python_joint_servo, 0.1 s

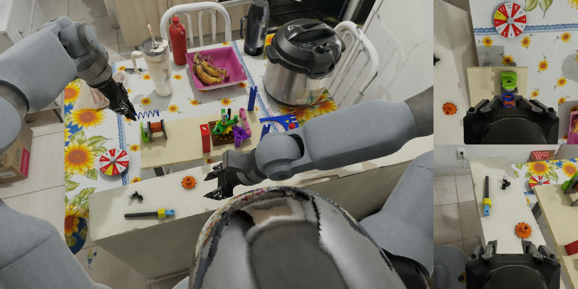R joints -121 -47 79 135 96 -29 7, 334 -3 244, 25 51 -82, 96 -26 13, 46. L joints 122 70 -55 -62 106 -5 -69, 599 164 304, -2 -25 -97, 100 -7 0, 21. Camera 4 48 1019, 51 -13 -85, -25 -97 0
right.servo_j([-2.120, -0.820, 1.373, 2.348, 1.679, -0.512, 0.130])
right.gripper.move(0.046)
left.servo_j([2.121, 1.220, -0.956, -1.086, 1.853, -0.083, -1.212])
left.gripper.move(0.021)

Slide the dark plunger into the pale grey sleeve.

right.servo_j([-2.150, -1.079, 1.452, 2.242, 1.881, -0.499, 0.178])
right.gripper.move(0.045)
left.servo_j([2.145, 1.217, -0.953, -1.058, 1.858, -0.065, -1.214])
left.gripper.move(0.000)
